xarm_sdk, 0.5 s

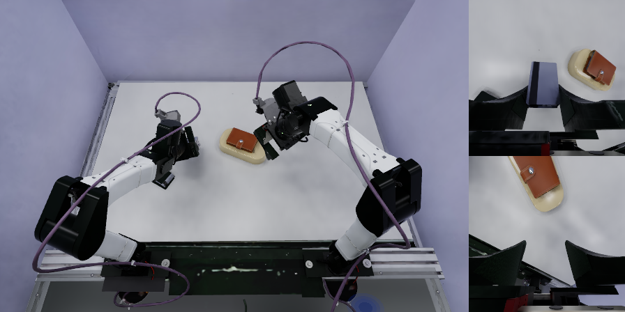R 328 -129 148, 31 27 -91, 63 -77 -2, 85. L 370 172 79, 76 -14 -63, 6 -96 28, 55. Camera -111 11 849, 50 0 -86, 0 -100 0
right.set_servo_cartesian([328.1, -128.7, 148.3, -179.1, -24.0, 39.0])
right.set_gripper_position(840)
left.set_servo_cartesian([369.8, 171.6, 79.1, 156.3, -46.3, 20.9])
left.set_gripper_position(547)

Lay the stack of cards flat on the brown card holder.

right.set_servo_cartesian([329.3, -137.8, 157.4, -180.0, -24.9, 38.2])
right.set_gripper_position(850)
left.set_servo_cartesian([393.8, 145.1, 117.0, 147.1, -59.9, 23.2])
left.set_gripper_position(411)
